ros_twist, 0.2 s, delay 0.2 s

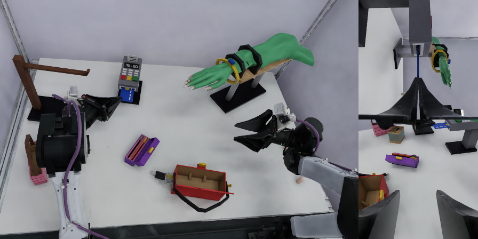R 300 -167 205, 31 95 3, 95 -31 -1, 50. L 488 220 120, 85 -53 1, -1 0 100, 2. Camera -118 200 859, 56 -21 -80, -11 -98 18

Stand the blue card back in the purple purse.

right_twist: {linear: {x: 0.000, y: 0.000, z: 0.000}, angular: {x: 0.00, y: 0.00, z: 0.00}}
right_gripper: {position: 0.050}
left_twist: {linear: {x: -0.031, y: 0.005, z: 0.001}, angular: {x: 0.00, y: 0.00, z: 0.00}}
left_gripper: {position: 0.000}
